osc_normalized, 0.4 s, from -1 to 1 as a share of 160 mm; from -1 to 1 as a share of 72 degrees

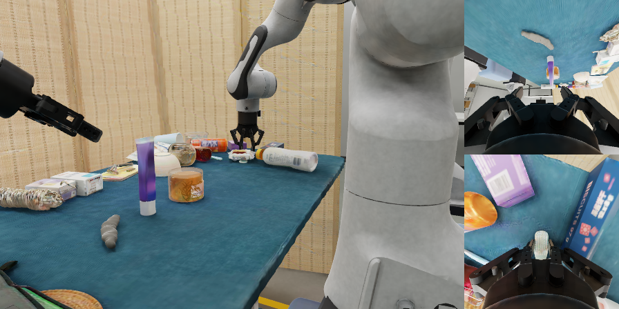R 570 -509 20, 1 0 -100, -94 -34 -1, 31. L 475 293 193, -23 -79 -56, 96 -28 0, 85. Camera -22 675 270, 48 -86 -20, -87 -49 0

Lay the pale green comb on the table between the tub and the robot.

[0.050, -0.132, 0.185, -0.159, -0.060, -0.002, 0.58, 0.000, 0.000, 0.000, 0.000, 0.000, 0.000, -1.00]
